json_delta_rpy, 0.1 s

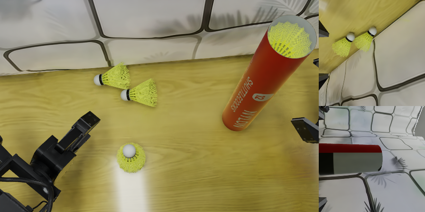R 345 -225 277, 47 77 43, 85 -52 0, 106. L 351 143 144, 68 -57 -45, 21 -44 87, 58. Camera 152 27 844, 31 -4 -95, -11 -99 0

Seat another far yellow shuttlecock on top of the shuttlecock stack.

{"right": {"grip": 0.99}, "left": {"position": {"x": 3.9, "y": -2.0, "z": -2.4}, "rotation": {"roll": 0.0, "pitch": 2.6, "yaw": 1.3}}}
